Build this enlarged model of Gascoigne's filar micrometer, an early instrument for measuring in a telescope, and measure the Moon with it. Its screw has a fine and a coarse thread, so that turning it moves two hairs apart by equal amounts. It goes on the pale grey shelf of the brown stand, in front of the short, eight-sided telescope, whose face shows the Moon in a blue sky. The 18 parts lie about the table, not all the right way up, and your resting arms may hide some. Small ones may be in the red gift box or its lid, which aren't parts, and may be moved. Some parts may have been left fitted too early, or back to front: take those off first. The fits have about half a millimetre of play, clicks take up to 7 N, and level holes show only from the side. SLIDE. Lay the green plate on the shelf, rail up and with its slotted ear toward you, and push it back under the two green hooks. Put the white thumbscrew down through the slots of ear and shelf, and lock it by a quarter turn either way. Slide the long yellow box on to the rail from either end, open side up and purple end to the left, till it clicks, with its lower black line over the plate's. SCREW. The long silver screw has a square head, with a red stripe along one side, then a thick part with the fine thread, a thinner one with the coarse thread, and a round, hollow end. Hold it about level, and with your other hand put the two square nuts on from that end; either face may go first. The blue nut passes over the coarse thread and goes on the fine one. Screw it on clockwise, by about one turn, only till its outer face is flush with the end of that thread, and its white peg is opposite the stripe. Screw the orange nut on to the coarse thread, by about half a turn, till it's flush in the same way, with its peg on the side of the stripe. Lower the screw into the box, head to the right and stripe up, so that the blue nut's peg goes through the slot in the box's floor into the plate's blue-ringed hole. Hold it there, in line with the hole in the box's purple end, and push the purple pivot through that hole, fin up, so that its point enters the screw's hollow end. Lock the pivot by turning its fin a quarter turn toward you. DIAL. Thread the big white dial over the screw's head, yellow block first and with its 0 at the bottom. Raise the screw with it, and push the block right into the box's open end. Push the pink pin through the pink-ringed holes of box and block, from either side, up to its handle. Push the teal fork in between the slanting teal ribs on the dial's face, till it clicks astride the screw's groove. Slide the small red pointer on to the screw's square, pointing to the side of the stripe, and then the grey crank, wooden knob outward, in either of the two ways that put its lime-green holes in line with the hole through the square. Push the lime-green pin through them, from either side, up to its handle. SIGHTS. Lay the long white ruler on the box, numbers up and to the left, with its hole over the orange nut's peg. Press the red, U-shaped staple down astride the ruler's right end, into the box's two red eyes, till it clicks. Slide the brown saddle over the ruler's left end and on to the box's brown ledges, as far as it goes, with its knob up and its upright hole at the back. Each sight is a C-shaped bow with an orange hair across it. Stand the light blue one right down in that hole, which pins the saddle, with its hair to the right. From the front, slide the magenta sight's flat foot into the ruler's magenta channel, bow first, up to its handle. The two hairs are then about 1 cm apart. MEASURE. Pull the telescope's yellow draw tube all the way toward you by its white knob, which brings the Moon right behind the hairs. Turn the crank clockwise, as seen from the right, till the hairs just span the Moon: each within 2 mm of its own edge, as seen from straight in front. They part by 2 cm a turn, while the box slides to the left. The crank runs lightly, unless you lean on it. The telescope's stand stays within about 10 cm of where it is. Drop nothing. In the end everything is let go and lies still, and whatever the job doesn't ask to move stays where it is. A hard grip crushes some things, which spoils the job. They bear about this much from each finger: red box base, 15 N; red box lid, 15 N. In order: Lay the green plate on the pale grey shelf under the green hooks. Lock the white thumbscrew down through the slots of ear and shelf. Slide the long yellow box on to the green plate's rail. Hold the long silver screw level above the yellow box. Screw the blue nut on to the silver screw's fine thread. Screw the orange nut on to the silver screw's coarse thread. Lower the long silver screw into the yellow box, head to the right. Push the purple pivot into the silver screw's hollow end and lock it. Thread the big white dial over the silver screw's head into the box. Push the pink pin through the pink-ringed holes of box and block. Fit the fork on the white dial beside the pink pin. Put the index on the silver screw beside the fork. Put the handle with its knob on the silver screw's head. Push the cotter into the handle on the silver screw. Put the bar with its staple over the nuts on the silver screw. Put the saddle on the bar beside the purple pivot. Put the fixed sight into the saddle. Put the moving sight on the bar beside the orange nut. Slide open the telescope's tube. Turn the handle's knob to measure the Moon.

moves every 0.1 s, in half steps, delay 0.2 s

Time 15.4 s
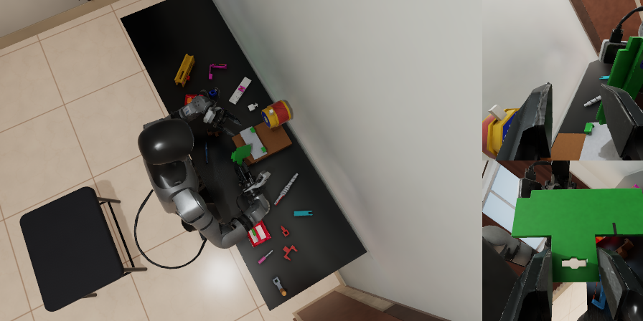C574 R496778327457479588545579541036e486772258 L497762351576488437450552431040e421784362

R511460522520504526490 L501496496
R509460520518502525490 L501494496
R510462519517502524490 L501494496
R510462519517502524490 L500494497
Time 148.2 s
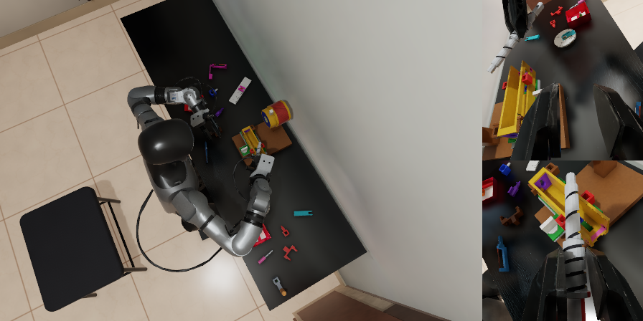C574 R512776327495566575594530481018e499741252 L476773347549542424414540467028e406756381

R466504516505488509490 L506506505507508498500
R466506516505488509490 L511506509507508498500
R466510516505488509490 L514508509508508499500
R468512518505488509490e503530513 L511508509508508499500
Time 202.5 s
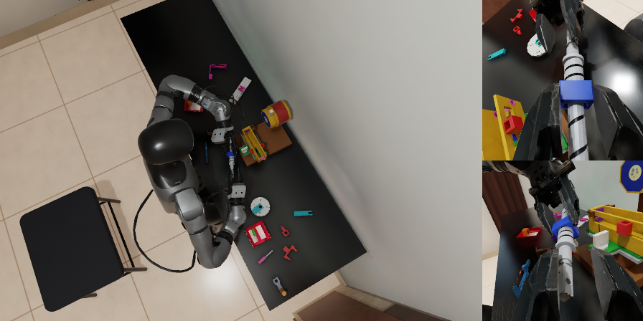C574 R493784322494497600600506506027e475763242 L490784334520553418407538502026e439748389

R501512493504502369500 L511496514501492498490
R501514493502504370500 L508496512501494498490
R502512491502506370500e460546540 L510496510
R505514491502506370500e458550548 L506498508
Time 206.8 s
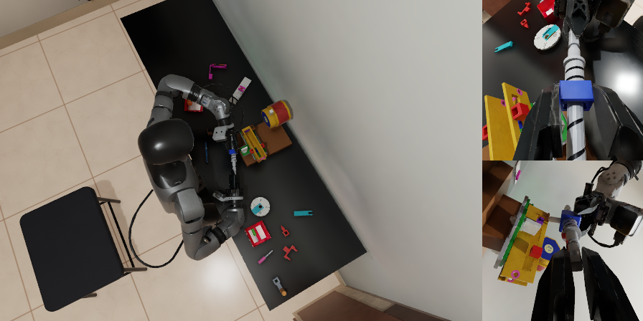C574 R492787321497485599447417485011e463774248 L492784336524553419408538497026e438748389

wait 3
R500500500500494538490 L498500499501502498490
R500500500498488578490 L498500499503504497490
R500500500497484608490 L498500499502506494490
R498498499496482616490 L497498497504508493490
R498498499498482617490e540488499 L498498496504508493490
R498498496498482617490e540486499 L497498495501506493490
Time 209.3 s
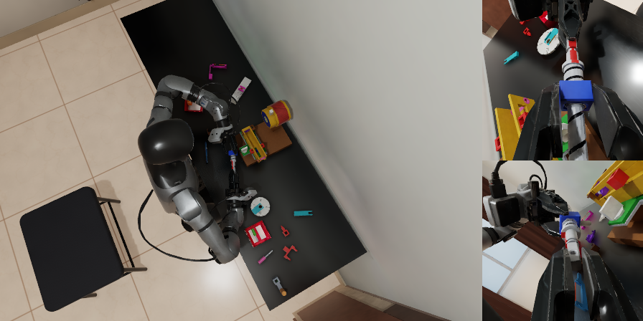C574 R492787321497486599555582514011e488759247 L491784335526552419415553506026e437749389

hold
hold
hold
hold
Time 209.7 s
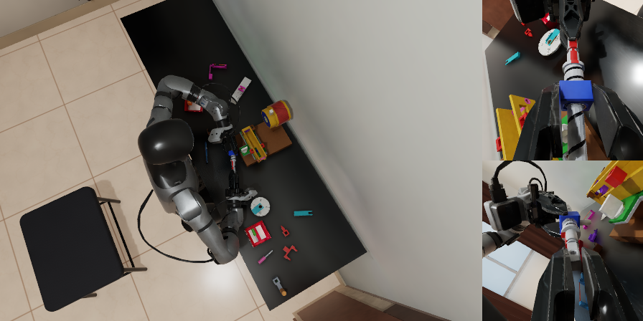C574 R492787321497485599552584514011e487759246 L491784335527551418416553506026e437749389

hold
hold
hold
L500500500500502500514
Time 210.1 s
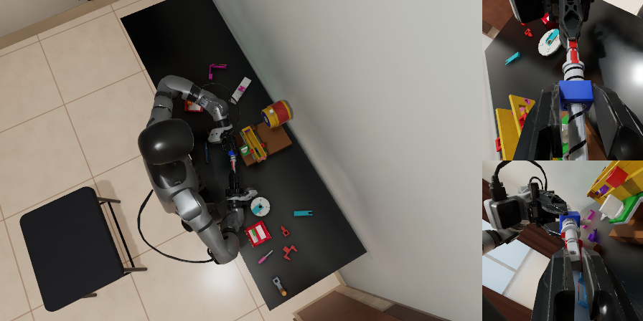C574 R492787321497486599554583514011e487759246 L491784335527551418416553505026e437749389

L500500500500502500512
L500500500500500500510
R497496500 L502504507
R497496500 L502504504
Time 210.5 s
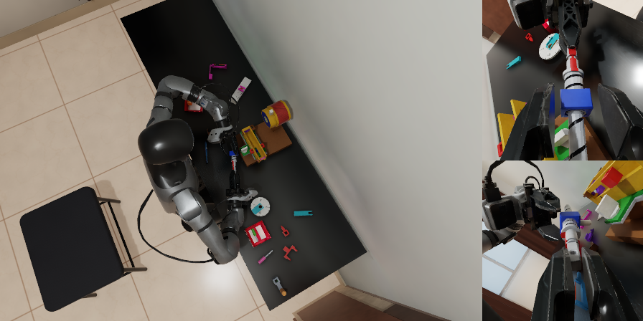C574 R493788321498487599554583512011e487759246 L491784334526550417416554506036e437749389

R497496500
hold
hold
hold
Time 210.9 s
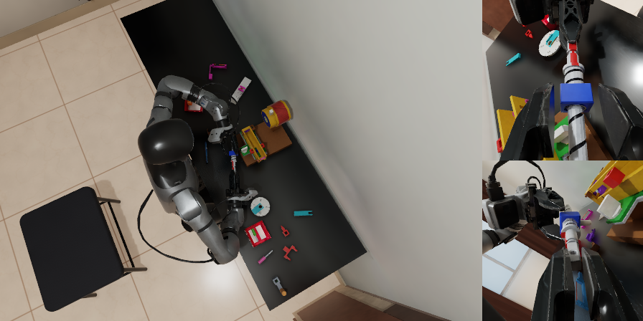C574 R493787321497486599554583513011e487759246 L491784334527551418416554506036e437749389

hold
R499498502502500494490 L494492508
R499498502500502487490 L490484515
R499498502501502483490 L485476519
R500500500500502482490 L486472514
R500500500500502482490 L487470516
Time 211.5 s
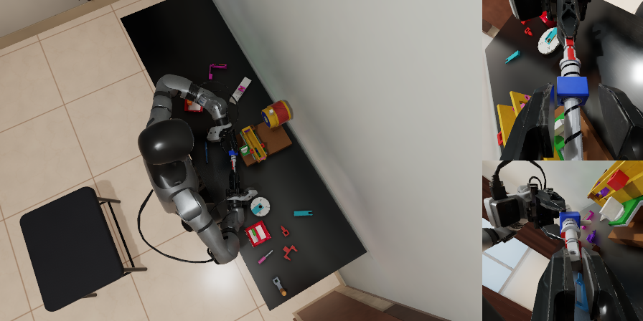C574 R492787321497486599558580513011e487759246 L489783337527552419415553506036e435747390

R500502500498502483490e487508494 L486470514499500502500
R500502500498502483490e485508493 L485470516
R502500501498502483490 L485472516
R503500503500500482490 L485472516497498500500
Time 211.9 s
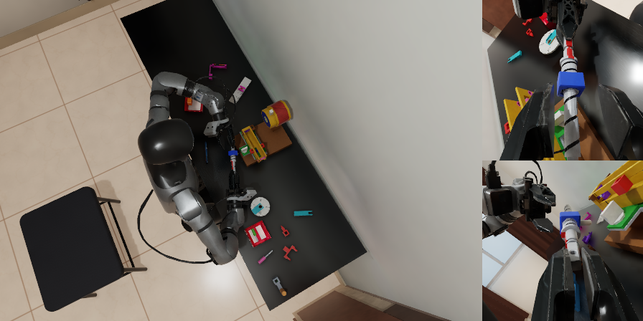C574 R492787321496486599565575513011e486759246 L487779340527552419415553505036e432744390

R502502501500502484490 L485472516
R503502500500502484490 L485472516
R503500500499502489490 L490480510
R503502500497502487490 L490492512496494502500
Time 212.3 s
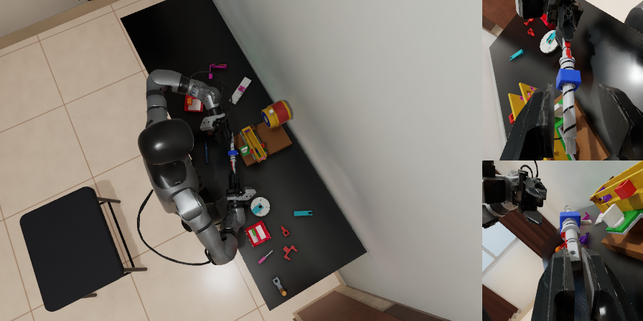C574 R492786321494487599572568513011e485760245 L484775343528552419415552504036e428740390

R503502500497504485490 L486500517495486503500
R503500500498504480490 L483506525493482505500
R503500500499504479490 L481508523492482506500
R503500500500502482490 L485506519492486506500
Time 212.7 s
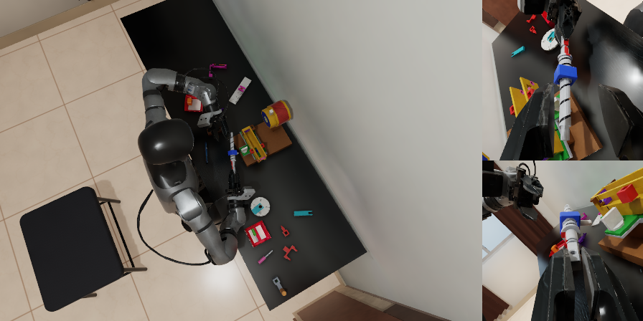C574 R492786321494488599577562512011e485760245 L482774346531552420414551500036e424738389

R504502498500502482490 L486508520494484508500
R501502498500504482490 L485508521494482508500
R503500500499504479490 L483512527494480508500
R502500501501504480490 L481512526494480508500
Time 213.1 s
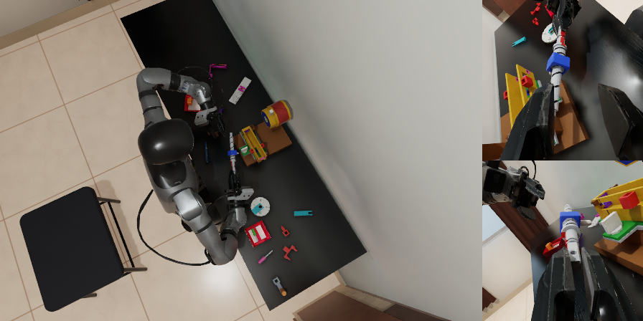C574 R492786321493489599584553512011e485760245 L479775350537551422413548490036e420736388

R503500500500504482490 L485510521493482505500
R504500501500504482490 L485510524495482506500
R503500500500504482490 L483512525495482506500
R504500498498504480490 L482514529494478508500
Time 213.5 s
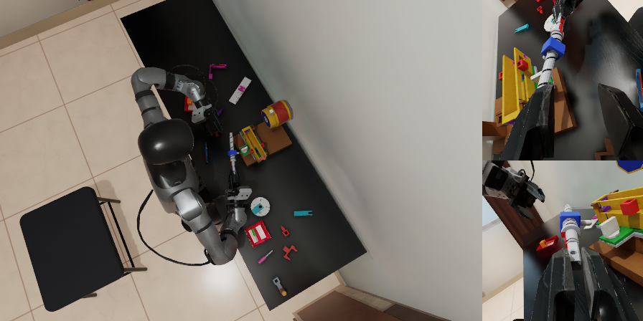C574 R492786321492490599589544511011e485760245 L476777353543550425413545480036e417733387

R504498498501504480490 L482514529494478508500
R504500498500504482490 L484512526494482508500
R506500499500504482490 L484512526494482508500
R503500500500504482490 L482514529495480509500
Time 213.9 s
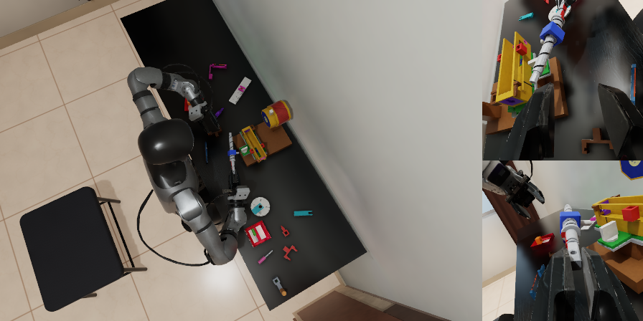C574 R492786321492491599594534511011e484760245 L473779357549550429414541470036e415731386

R504500498500504482490 L479516532495478509500
R506498499501504480490 L478516531495478509500
R506498499501504483490 L481514526495480506500
R506498499501504483490e488506496 L480514528496480507500
